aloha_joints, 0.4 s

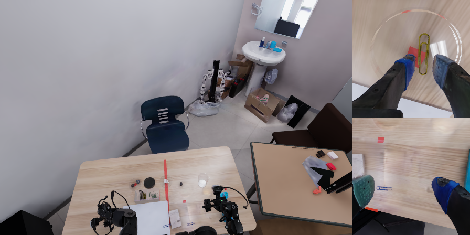R joints -30 45 25 112 65 6 -64, 229 -247 187, 45 29 -84, 13 -96 -26, 60. L joints -41 -6 -87 47 16 44 45, 224 370 15, -5 12 -99, 92 39 0, 19. Camera -83 -59 1281, 67 -4 -74, -9 -100 -3
[-0.715, -0.104, -1.518, 0.812, 0.282, 0.767, 0.778, 0.20, -0.520, 0.792, 0.437, 1.963, 1.135, 0.108, -1.112, 0.63]

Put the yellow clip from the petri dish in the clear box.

[-0.706, -0.106, -1.525, 0.809, 0.274, 0.763, 0.770, 0.04, -0.520, 0.792, 0.437, 1.963, 1.135, 0.108, -1.112, 0.63]
